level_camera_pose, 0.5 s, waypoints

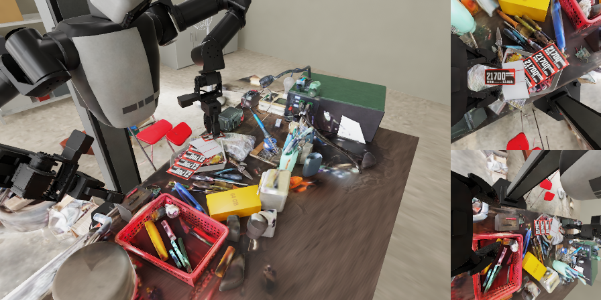R -329 581 543, 32 77 55, 86 0 -51, 92. L -54 626 919, 1 100 0, -49 1 87, 46. Camera 733, 0 61 79, 100 -1 0
R418645386532577555586500449092 L487657480501600500451501587046

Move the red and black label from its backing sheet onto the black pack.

L485655469488598482444508582043
